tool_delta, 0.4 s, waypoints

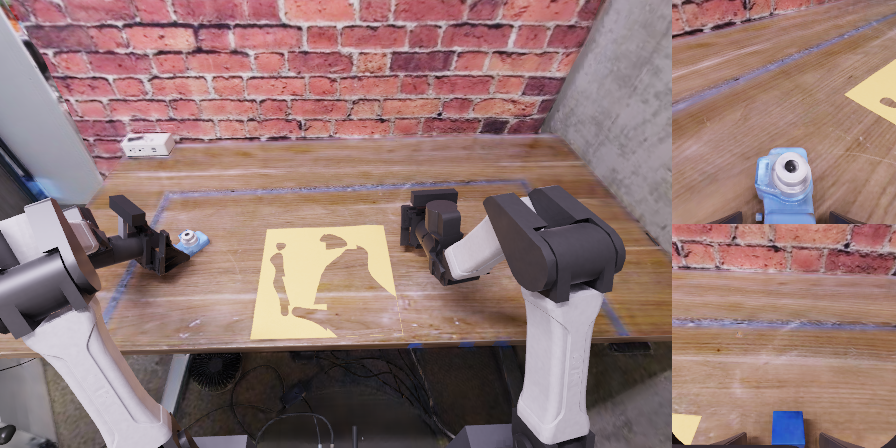R 192 627 592, -5 34 94, 100 -1 6, 61. L -391 618 522, 57 43 70, 78 -1 -63, 74. Camera 641, -1 71 70, 100 2 0

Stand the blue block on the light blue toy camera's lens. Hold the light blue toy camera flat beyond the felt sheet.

R509500506500502500499 L504501504501498499500
